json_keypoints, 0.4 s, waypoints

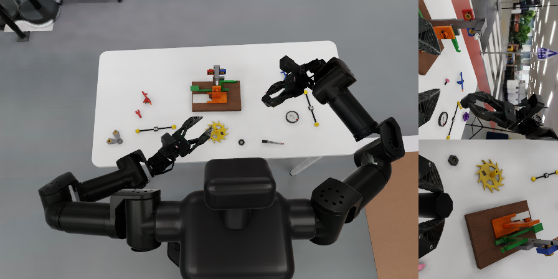R 491 -185 160, -3 60 -80, 97 -18 -17, 36. L 378 69 199, 68 -72 -14, -72 -69 4, 49. Camera -24 57 1250, 30 0 -95, -2 -100 -1
{"right": {"points": [495.0, -257.6, 255.7, 464.1, -180.1, 165.0, 518.3, -190.0, 155.3]}, "left": {"points": [296.3, 154.8, 215.6, 353.7, 45.0, 200.8, 403.0, 92.6, 197.9]}}

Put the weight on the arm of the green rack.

{"right": {"points": [428.8, -193.7, 280.0, 438.4, -93.5, 213.8, 454.8, -102.1, 206.3]}, "left": {"points": [248.5, 89.3, 207.2, 337.7, 5.1, 230.8, 370.4, 62.1, 208.1]}}
